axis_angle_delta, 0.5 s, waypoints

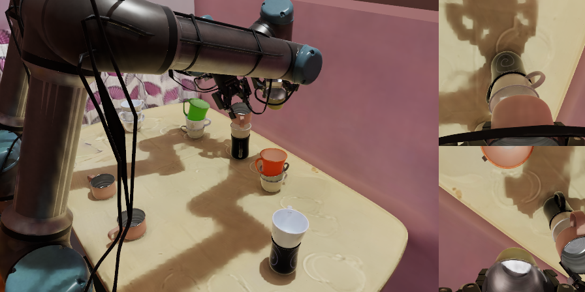R 727 -15 255, 40 31 -87, -64 77 -2, 62. L 682 90 169, 14 -48 -86, 99 9 12, 68. Camera 0 -677 655, 52 68 -52, 79 -61 0

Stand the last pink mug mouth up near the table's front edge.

right position: 0.0 0.0 0.0; rotation: -0.20 0.93 0.32 0.1; gripper: 2.1
left position: 0.0 0.0 1.8; rotation: -1.00 -0.03 -0.02 0.5; gripper: 2.8
